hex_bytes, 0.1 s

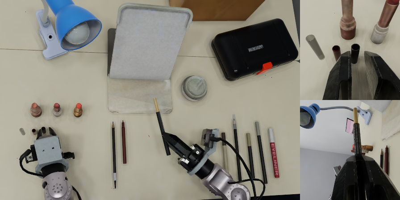R 226 788 163, -78 1 63, 14 98 16, 9. L -54 850 170, -25 43 87, 96 0 27, 18. Camera 874, 22 93 29, 97 -23 0

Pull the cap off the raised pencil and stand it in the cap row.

800800800800800800FFF8038137A17F07FF7F6CBA
